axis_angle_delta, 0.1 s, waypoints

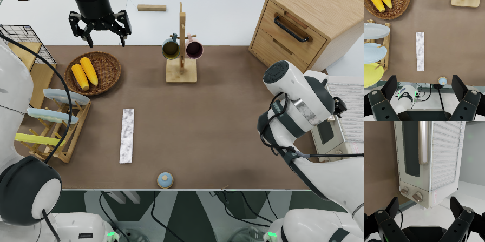R 338 -449 264, -2 -72 -70, -2 -70 72, 87. L 477 246 462, 0 1 -100, 5 -100 -1, 88. Camera -42 42 949, 48 -1 -88, -1 -100 1

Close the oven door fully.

right position: -0.1 0.7 -0.1; rotation: 0.61 -0.26 -0.75 0.3
left position: -0.1 0.0 0.0; rotation: -0.53 0.06 0.85 0.4
